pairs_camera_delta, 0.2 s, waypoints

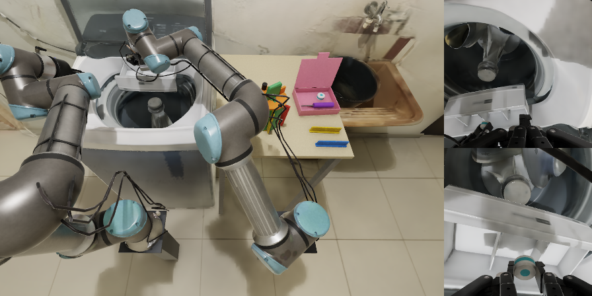R -346 -372 1009, -23 10 97, -95 18 -25, 32. L -505 -269 850, 17 -16 97, -96 -25 13, 0. Camera 1611, 2 -52 -85

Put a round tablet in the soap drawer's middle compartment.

R: position x=-2 y=+5 z=+16 grip=-31 | L: position x=+0 y=+0 z=+0
